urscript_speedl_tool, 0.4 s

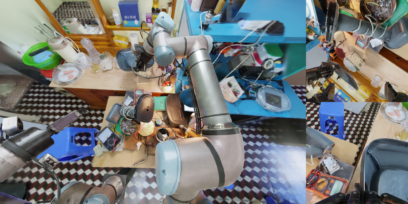R -114 453 442, -52 85 4, -26 -20 95, 8. L -301 343 107, 29 54 79, -81 58 -10, 88. Camera 790, -1 91 41, 100 2 0

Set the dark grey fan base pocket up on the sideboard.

speedl(in_tool([0.020, -0.036, -0.025, 0.03, 0.16, -0.06]), a=5) # right
rq_move(255) # right
speedl(in_tool([-0.004, -0.016, 0.006, 0.14, -0.09, -0.13]), a=5) # left
rq_move(0) # left
